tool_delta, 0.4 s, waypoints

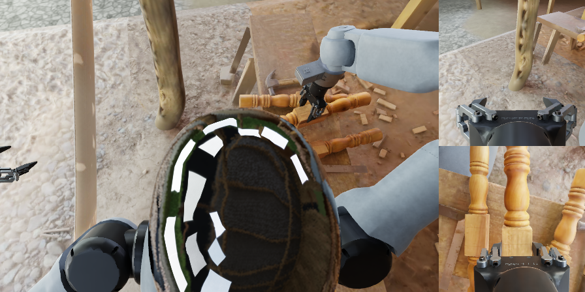R 289 766 497, 0 100 0, -32 0 95, 53. L -559 702 320, 38 60 71, 88 0 -47, 102. Camera 894, 0 90 44, 100 0 0

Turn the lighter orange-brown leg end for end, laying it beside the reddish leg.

R481464500500501478458
